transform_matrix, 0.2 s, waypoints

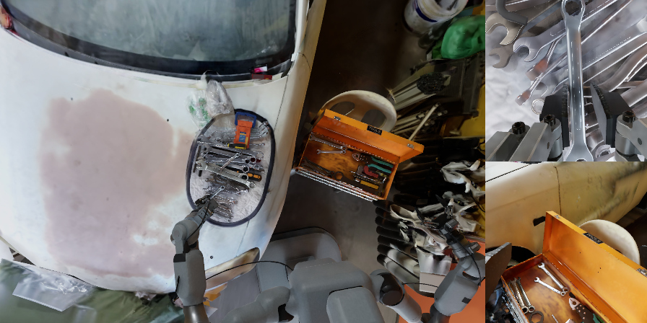R 300 -457 132, 90 35 -26, 36 -93 -1, 100. L 452 429 16, 33 -27 -90, -84 -53 -15, 19. Camera 514 274 1492, 5 -1 -100, -16 -99 0
right matrix: 0.241 0.361 0.901 0.300 0.084 -0.933 0.351 -0.457 0.967 -0.009 -0.255 0.132; gripper: 0.100
left matrix: 0.436 -0.836 0.334 0.452 -0.807 -0.527 -0.265 0.429 0.398 -0.154 -0.904 0.016; gripper: 0.019

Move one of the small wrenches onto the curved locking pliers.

left matrix: 0.435 -0.832 0.343 0.460 -0.807 -0.529 -0.262 0.429 0.399 -0.163 -0.902 0.053
